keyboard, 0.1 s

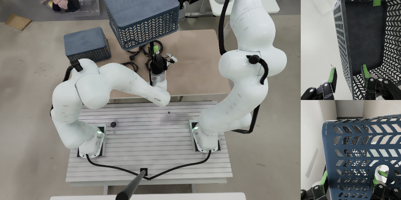R 62 482 691, -90 0 -43, 0 100 0, 73. L 5 596 532, -14 -94 30, -40 33 85, 53. Camera 988, -2 93 37, 100 2 0

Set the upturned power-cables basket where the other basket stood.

R> d11 f1 w3 e1 x40 L> a2 f1 w1 k1 q1 z29
